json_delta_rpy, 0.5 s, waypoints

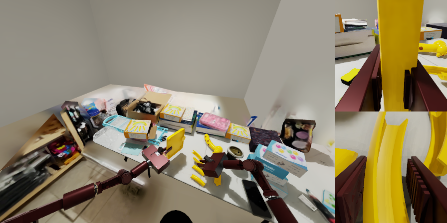R 585 -225 21, 51 55 -66, 74 -67 1, 28. L 619 -16 128, 68 -73 0, -73 -68 0, 11. Base. Camera 95 -1 705, 87 0 -50, 0 -100 1

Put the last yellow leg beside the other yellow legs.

{"right": {"position": {"x": -0.7, "y": -0.2, "z": -4.3}, "grip": 0.49}, "left": {"position": {"x": 2.4, "y": 3.0, "z": 7.8}, "rotation": {"roll": 1.8, "pitch": -2.9, "yaw": 1.5}, "grip": 0.00}, "base": {"forward": -0.1, "left": 0.0, "turn_left": 0.0}}
